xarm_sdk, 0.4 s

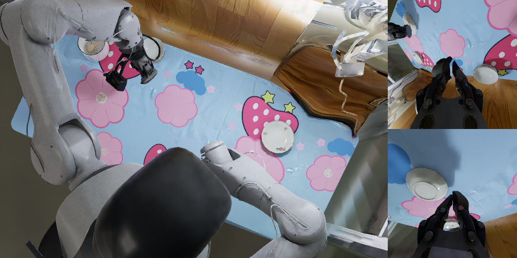R 265 18 49, 0 5 -100, 28 96 5, 0. L 288 354 171, -11 -47 -88, -9 88 -46, 0. Camera 149 -18 1470, 10 11 -99, 74 -67 0
right.set_servo_cartesian([264.8, 17.7, 48.6, 177.3, -0.5, 163.6])
right.set_gripper_position(0)
left.set_servo_cartesian([288.4, 353.9, 170.8, -152.3, -7.9, -178.1])
left.set_gripper_position(0)

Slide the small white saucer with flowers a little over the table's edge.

right.set_servo_cartesian([264.5, 24.8, 41.1, 179.3, -0.1, 166.6])
left.set_servo_cartesian([292.8, 380.1, 175.5, -151.5, -8.3, -177.6])
